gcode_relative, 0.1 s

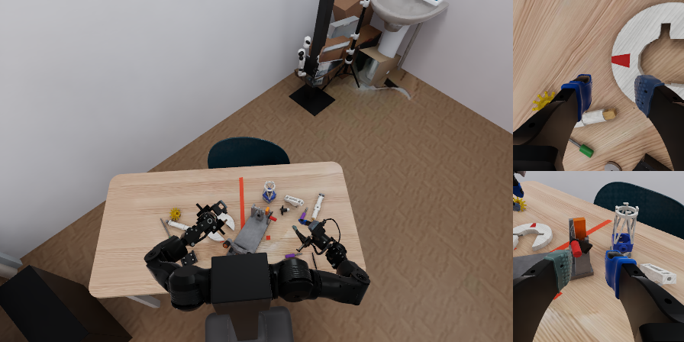R 256 -224 175, 74 65 -18, 66 -75 0, 30. L 347 127 106, 51 5 -86, -67 -61 -43, 39. Camera -162 -38 1334, 50 -3 -86, -8 -100 -1

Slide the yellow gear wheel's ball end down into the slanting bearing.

T1 G91 G1 X0.0 Y0.0 Z0.0 A0.0 B0.0 C0.0 S30.6
T2 G91 G1 X2.2 Y15.0 Z-4.9 A2.2 B-0.4 C-0.3 S39.8
